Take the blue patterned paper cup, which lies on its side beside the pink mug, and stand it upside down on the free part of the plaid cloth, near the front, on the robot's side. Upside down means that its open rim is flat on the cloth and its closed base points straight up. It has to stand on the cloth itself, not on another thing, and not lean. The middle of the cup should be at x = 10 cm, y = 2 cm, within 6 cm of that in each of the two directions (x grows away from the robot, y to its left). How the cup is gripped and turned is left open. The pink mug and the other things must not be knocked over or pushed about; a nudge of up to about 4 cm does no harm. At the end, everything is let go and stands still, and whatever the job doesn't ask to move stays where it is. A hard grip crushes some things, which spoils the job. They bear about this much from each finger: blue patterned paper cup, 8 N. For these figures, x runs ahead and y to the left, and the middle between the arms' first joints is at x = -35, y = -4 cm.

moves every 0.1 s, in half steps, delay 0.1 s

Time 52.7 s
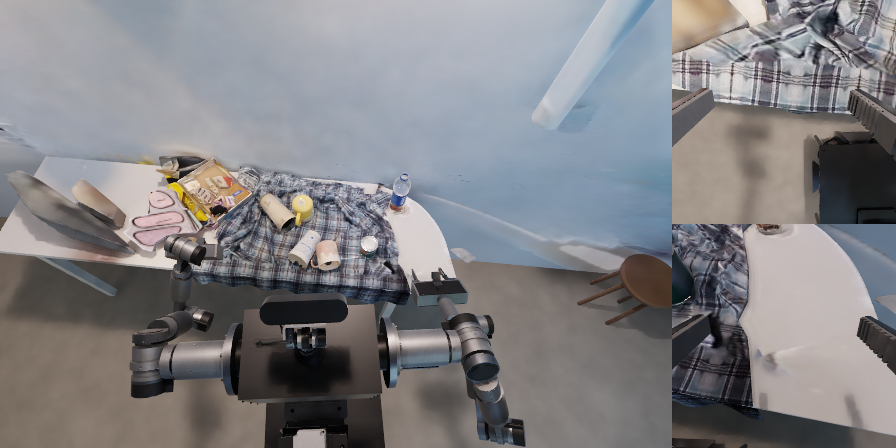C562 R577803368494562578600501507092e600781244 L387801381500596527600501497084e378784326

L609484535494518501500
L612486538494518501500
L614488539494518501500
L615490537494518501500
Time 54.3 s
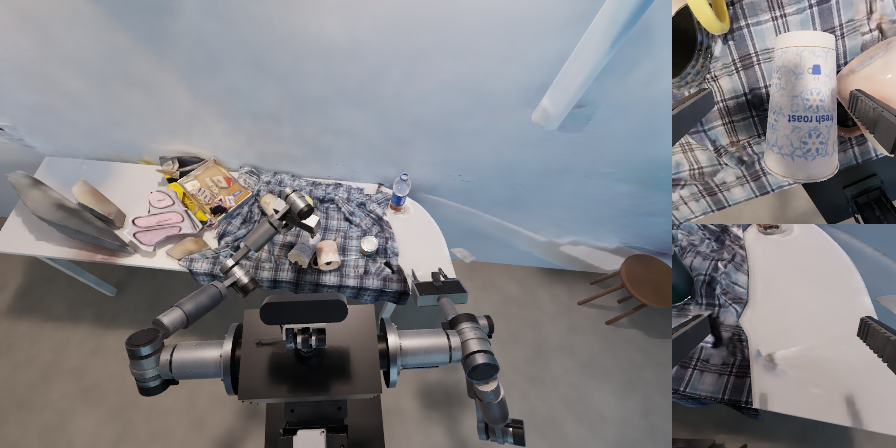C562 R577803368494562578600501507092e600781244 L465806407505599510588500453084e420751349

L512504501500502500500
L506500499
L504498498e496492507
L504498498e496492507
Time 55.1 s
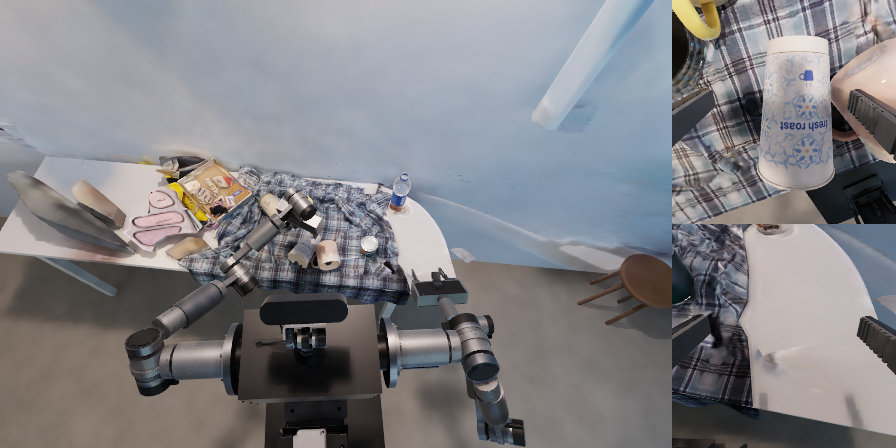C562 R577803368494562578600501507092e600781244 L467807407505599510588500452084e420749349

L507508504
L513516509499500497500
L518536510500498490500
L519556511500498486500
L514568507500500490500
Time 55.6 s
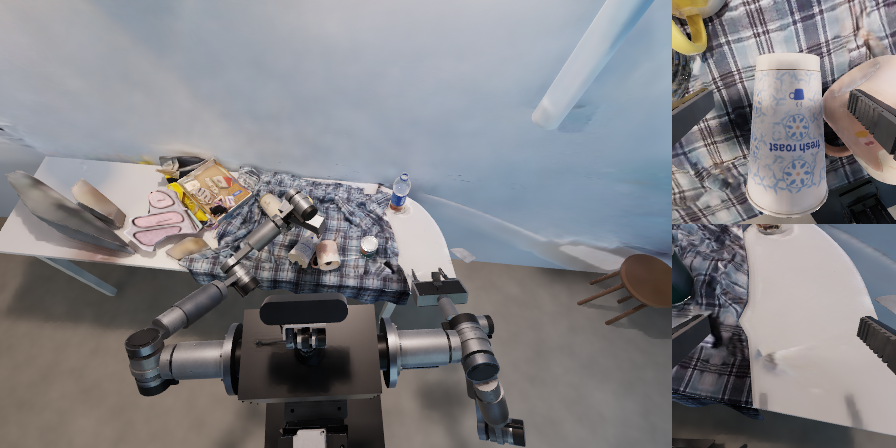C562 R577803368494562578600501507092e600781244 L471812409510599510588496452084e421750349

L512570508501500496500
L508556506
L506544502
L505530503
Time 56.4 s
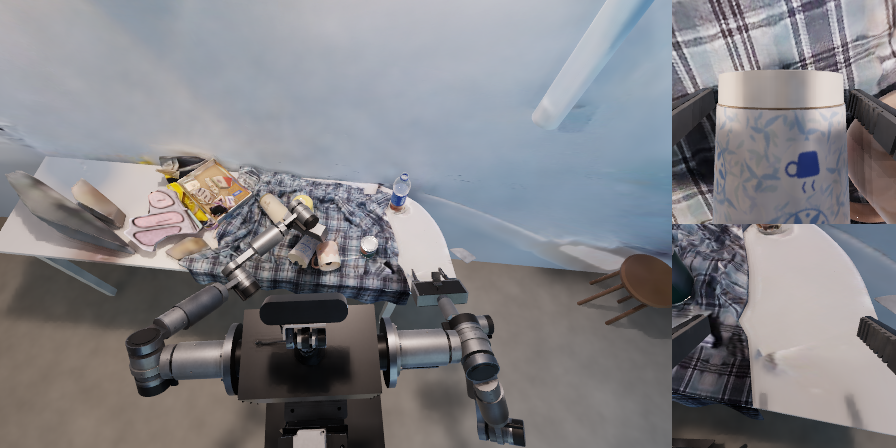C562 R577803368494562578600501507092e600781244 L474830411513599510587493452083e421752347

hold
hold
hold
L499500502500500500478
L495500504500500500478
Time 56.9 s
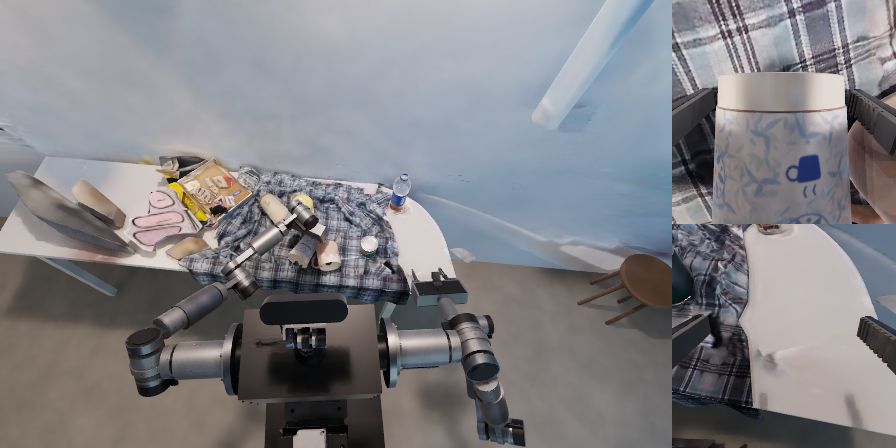C562 R577803368494562578600501507092e600781244 L474830411513599510588493452079e420752348

L496500502501500498487
hold
hold
hold
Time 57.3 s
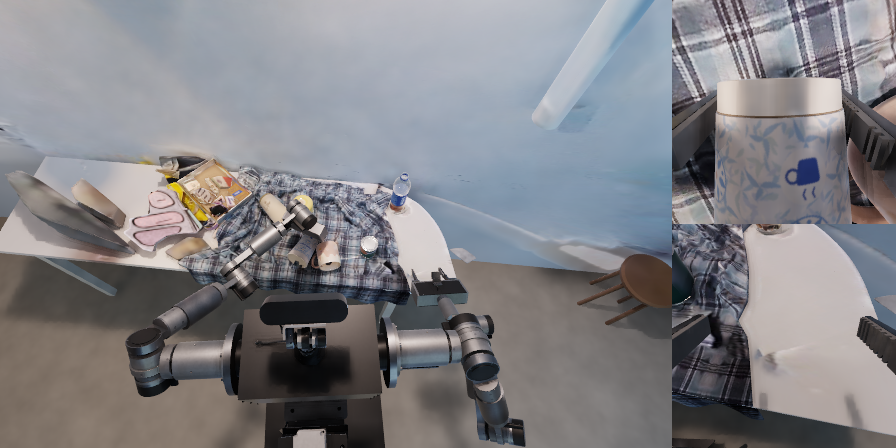C562 R577803368494562578600501507092e600781244 L473829412514598511588493452063e419753348

hold
L500500500500500500504
hold
L500500500500500500496
L500500500500500500494
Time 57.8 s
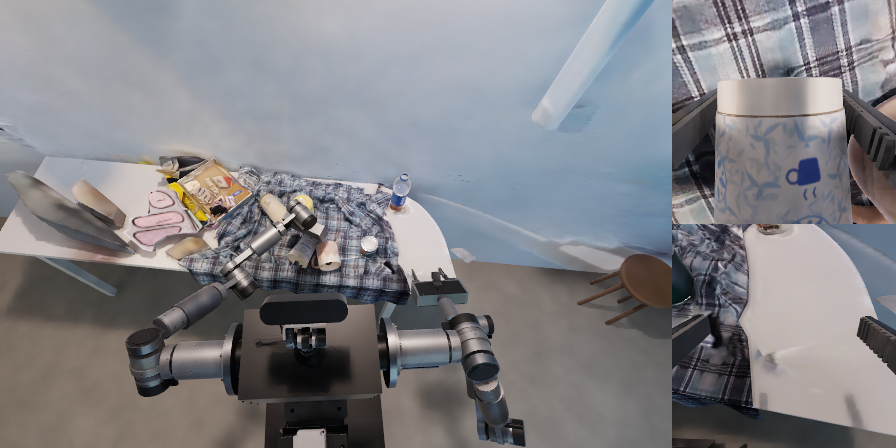C562 R577803368494562578600501507092e600781244 L473830412514598511588493452064e419753348

hold
hold
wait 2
L498500499500500500504
L499498497
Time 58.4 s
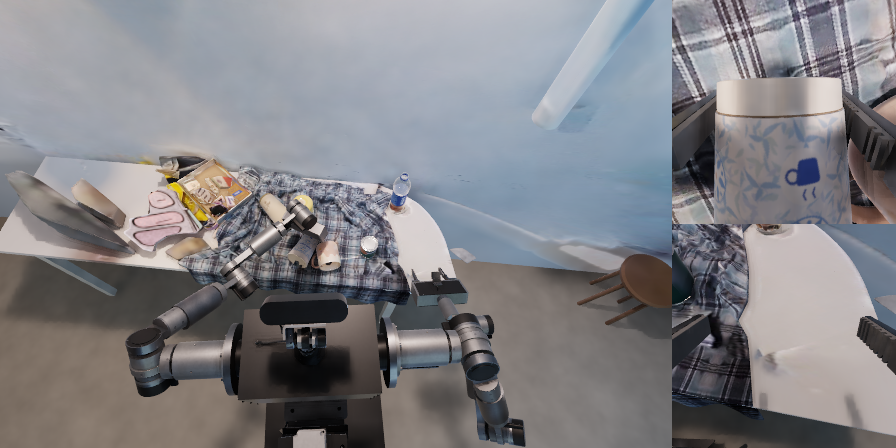C562 R577803368494562578600501507092e600781244 L473830411514598511588493452064e419753348

L499500497500500500496
L500500500500500500495
hold
hold
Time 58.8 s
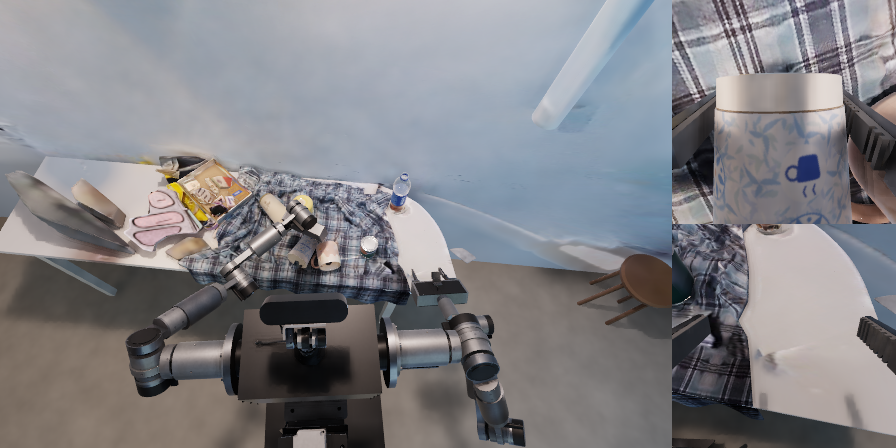C562 R577803368494562578600501507092e600781244 L473830411514598510588492452063e419754348

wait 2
L498492499
L497484501
L496472502
L495464504
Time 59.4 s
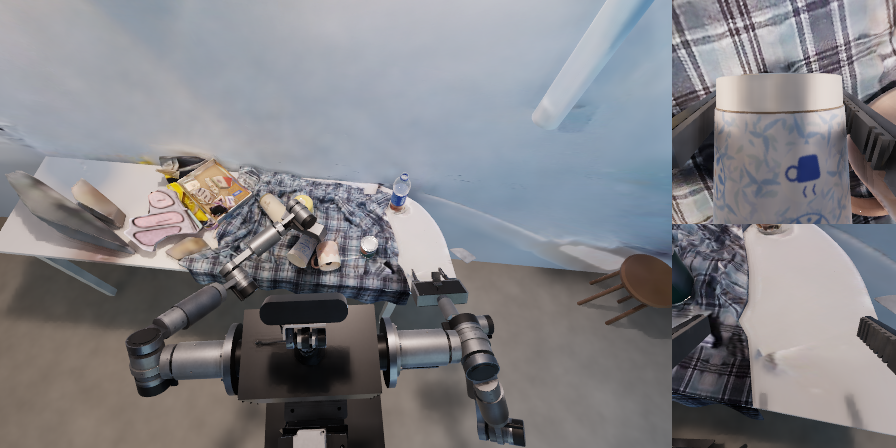C562 R577803368494562578600501507092e600781244 L472827411514599510587493452063e419753348

L496470502
L497476501
L499490502
hold
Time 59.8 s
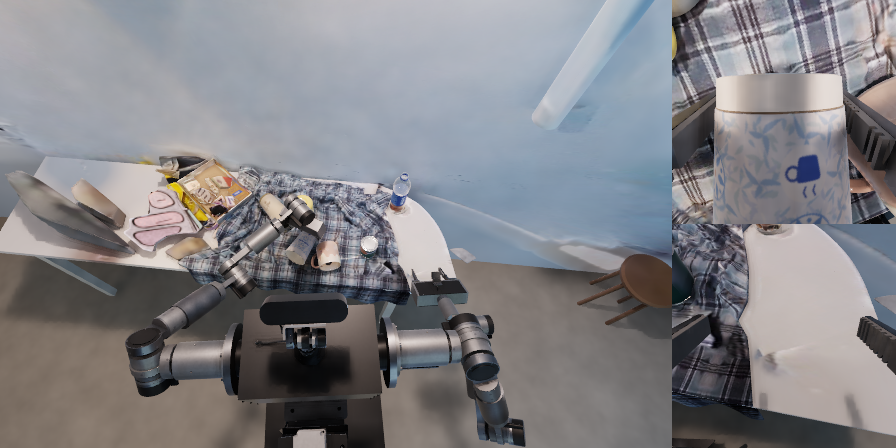C562 R577803368494562578600501507092e600781244 L472821412514598511588493452063e418752349

hold
hold
hold
L499494497504502498500
L498488496509504494500
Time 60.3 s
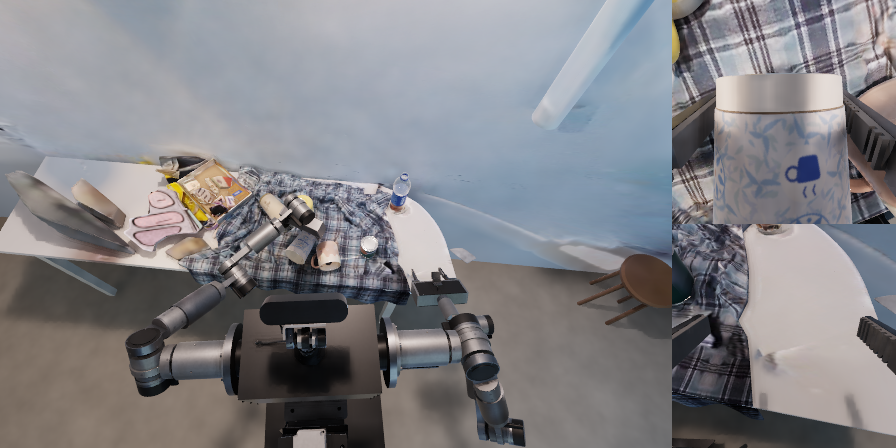C562 R577803368494562578600501507092e600781244 L472821412514598511587493452063e417754348

L492480494520506489500
L488470492530510484500
L486466485536512479500
L488456485542514473500
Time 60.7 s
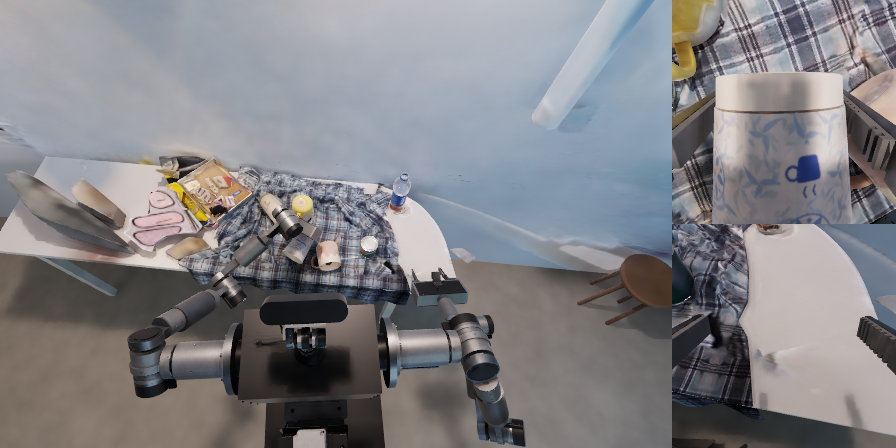C562 R577803368494562578600501507092e600781244 L471813410528591530583493444063e403770340

L484456482547514469500
L482454480551514464500
L480458479551510460500
L479460478552508458500
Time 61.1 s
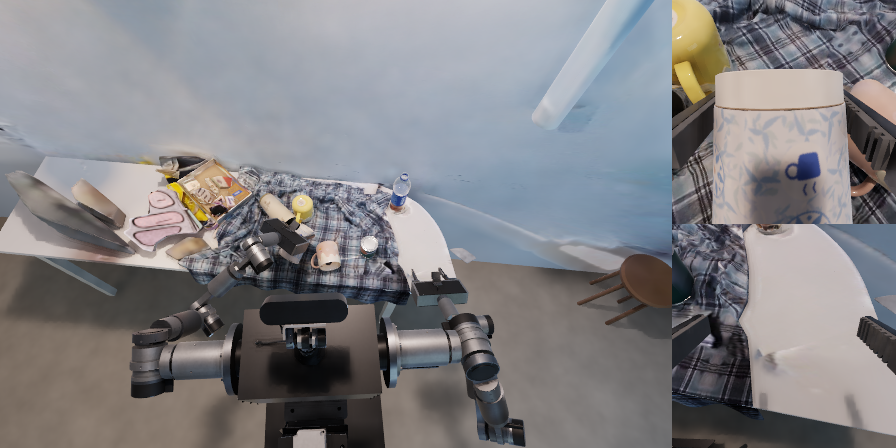C562 R577803368494562578600501507092e600781244 L469801407554562557575496434063e384787320

L481464478552504458500
L480478477550502459500
L481490475547500462500
L482496476545500463500e484510402
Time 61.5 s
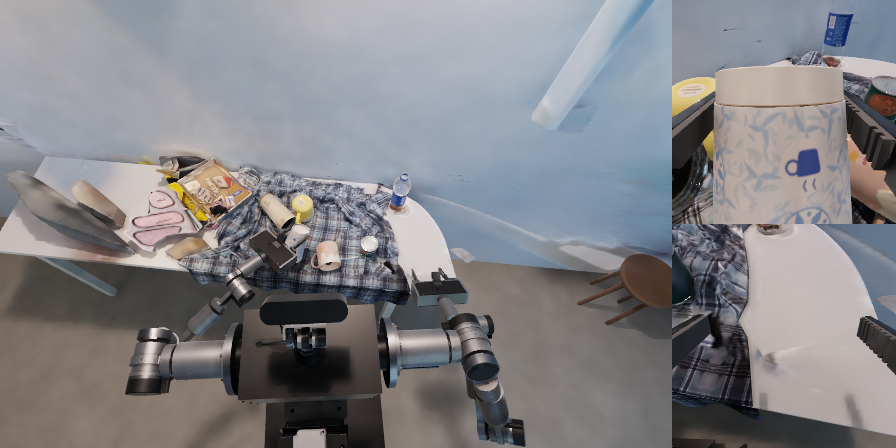C562 R577803368494562578600501507092e600781244 L465795403567523570572499431064e372796296

L485512480539500468500
L482514483536498469500
L488520485528500476500
L491520489522500481500
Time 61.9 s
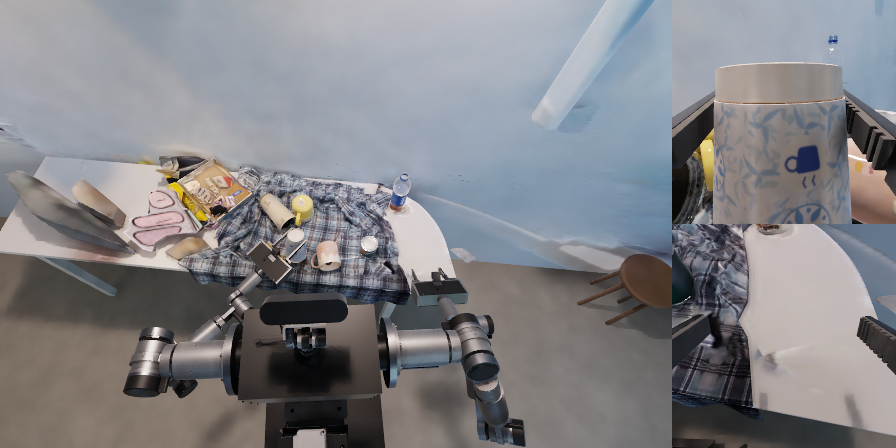C562 R577803368494562578600501507092e600781244 L462797399568486572573502431064e370797284

L495516494511500491500e517504507
L498516496505500496500e514504500
L498512499
L500508500
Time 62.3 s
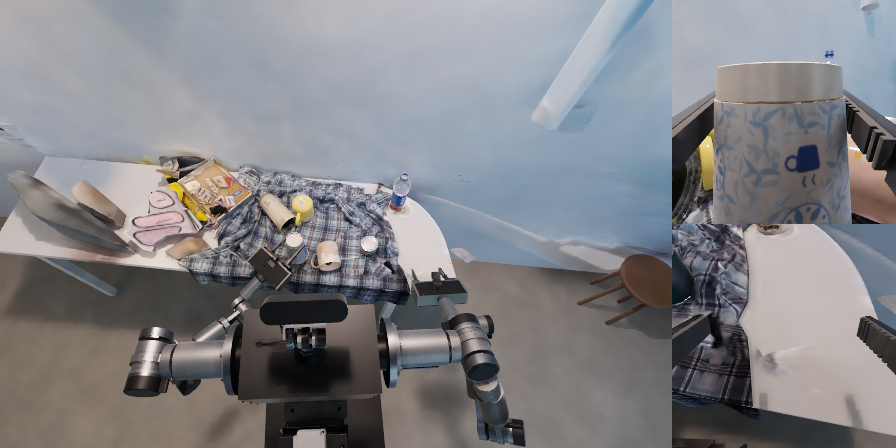C562 R577803368494562578600501507092e600781244 L461801398567476570573503431064e372798286

hold
hold
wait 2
L500502500
L499504502501500498500
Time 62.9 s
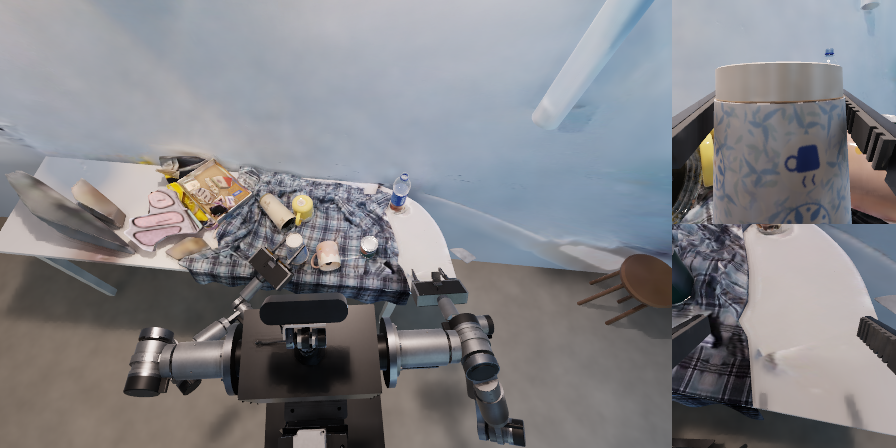C562 R577803368494562578600501507092e600781244 L461802398567476570573503431064e372798286

L500504500501500496500
L500502500
L500504500501500498500
L500504500502500497500
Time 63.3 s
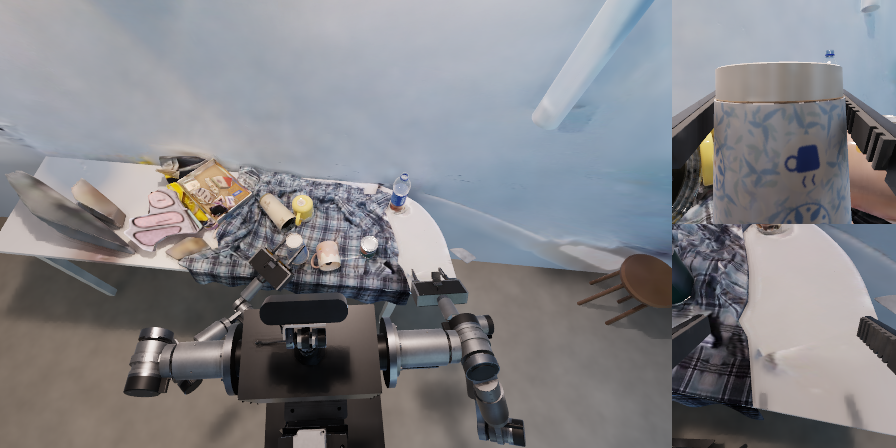C562 R577803368494562578600501507092e600781244 L461802398567474570573502432064e373798287

L500504500
L500504500502500497500
L499504502
L500500500
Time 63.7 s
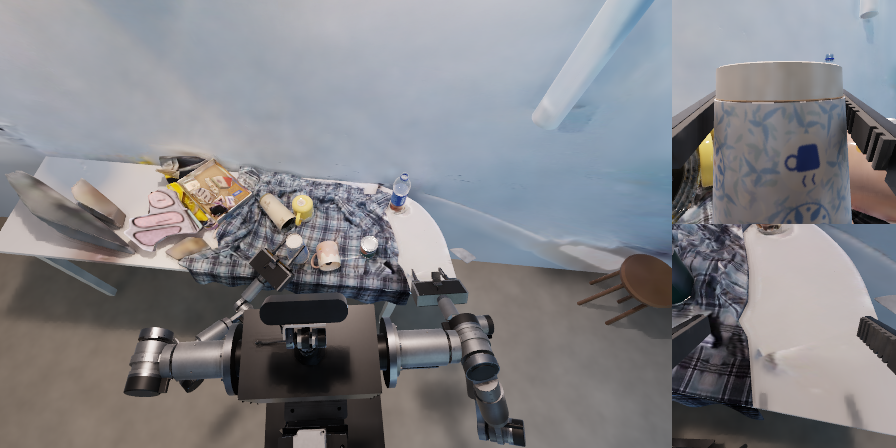C562 R577803368494562578600501507092e600781244 L461803398566471569573502431064e374798288

L500500500
hold
hold
L500500500500500500529
L498500499500500500529
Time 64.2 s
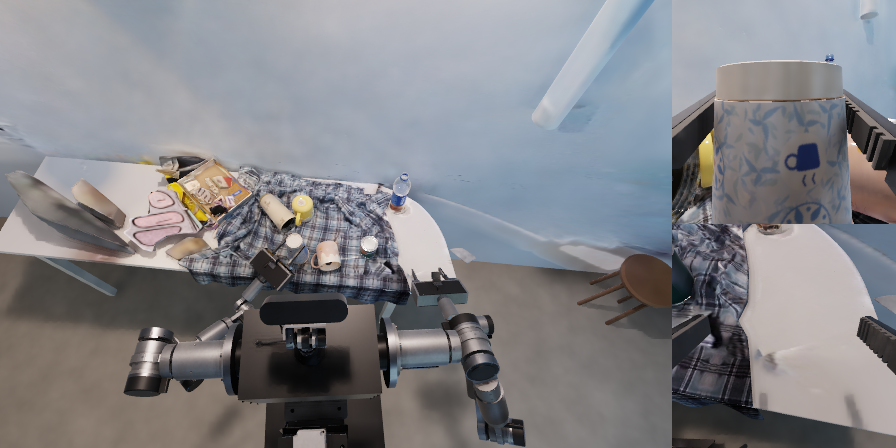C562 R577803368494562578600501507092e600781244 L461803398566471569573502431073e374798288

L493498493500500500519
L489496488500500500506
L475492473
L464486461
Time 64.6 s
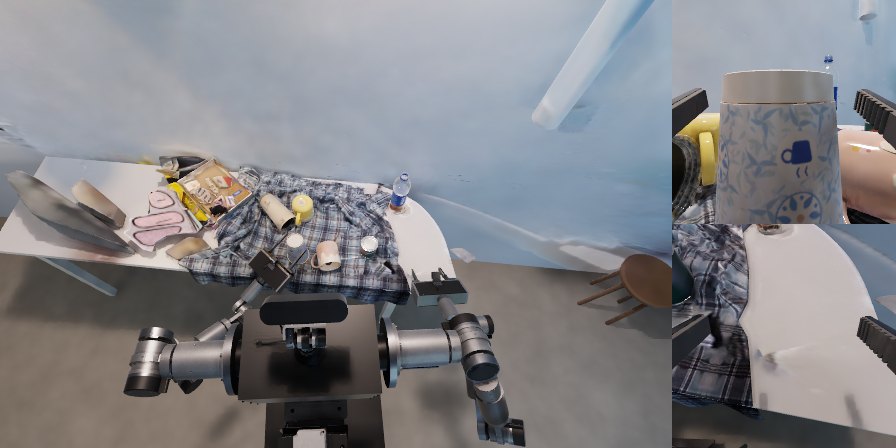C562 R577803368494562578600501507092e600781244 L459802396566471569573501431092e372798286

L457480454
L453472451
L462472457
L469474464
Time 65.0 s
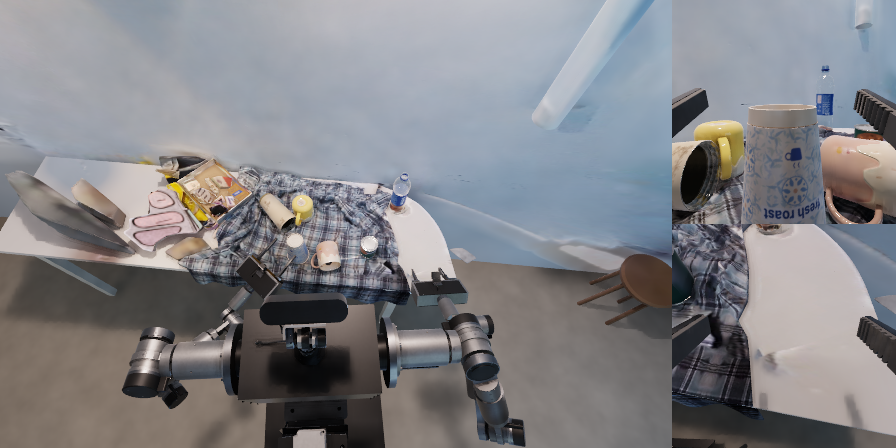C562 R577803368494562578600501507092e600781244 L450796387566471569573501432092e364795276

L478480475
L487486484
L492492490
L496496495
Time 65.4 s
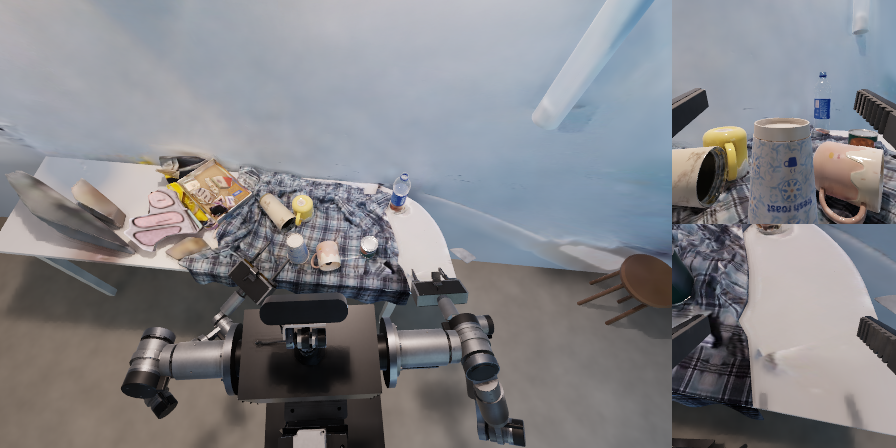C562 R577803368494562578600501507092e600781244 L446792382566471569573501432092e359793271

hold
hold
hold
hold
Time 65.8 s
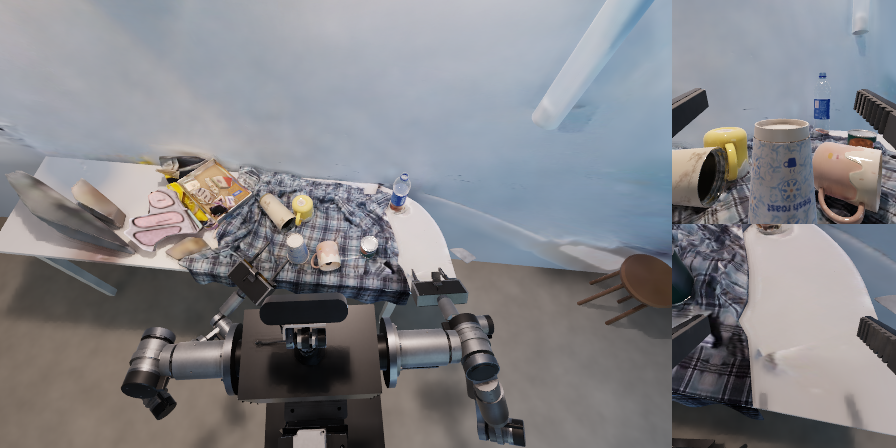C562 R577803368494562578600501507092e600781244 L446792381566471569573501432092e358793270

hold
hold
hold
hold
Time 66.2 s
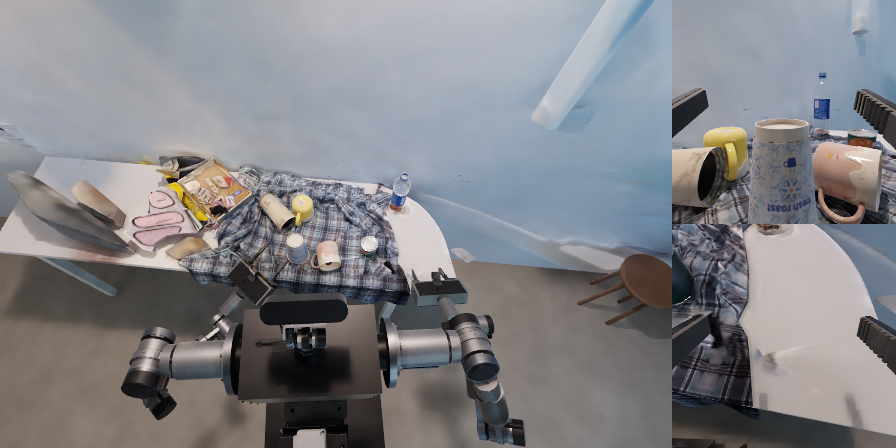C562 R577803368494562578600501507092e600781244 L446792381566471569573501432092e358793270

hold
hold
hold
hold
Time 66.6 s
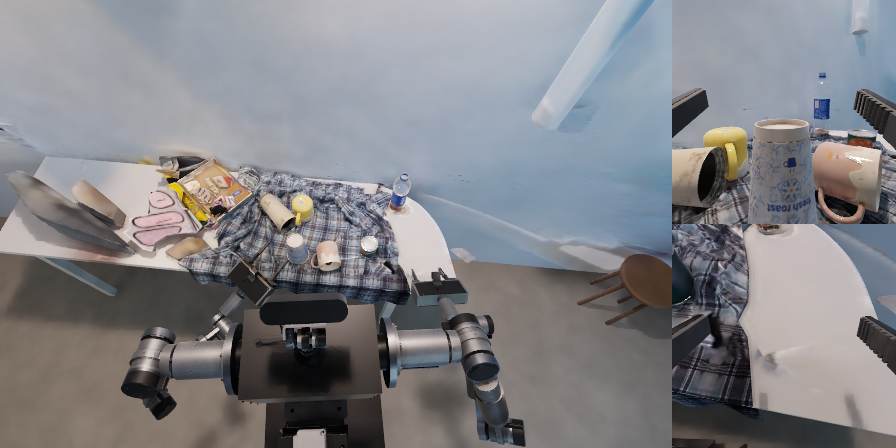C562 R577803368494562578600501507092e600781244 L446792381566471569573501432092e358793270

hold
hold
hold
hold
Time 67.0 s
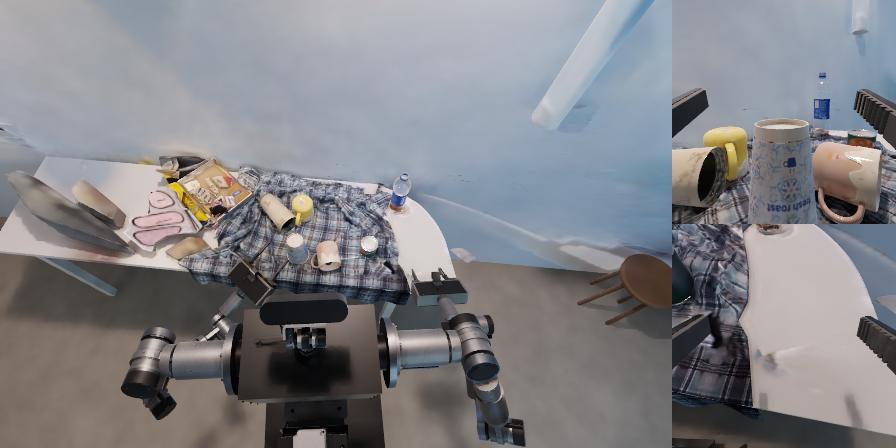C562 R577803368494562578600501507092e600781244 L446792381566471569573501432092e358793270

done
